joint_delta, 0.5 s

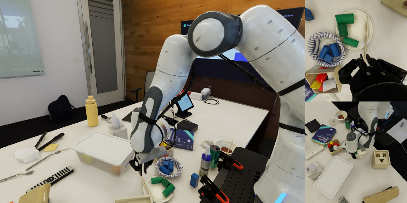R joints 21 46 -5 -123 15 167 21, 502 122 51, -3 -1 -100, 34 94 -2, 22. Camera 92 549 642, 61 -72 -34, -76 -65 3

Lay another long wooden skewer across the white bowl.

R490550514532506534499501
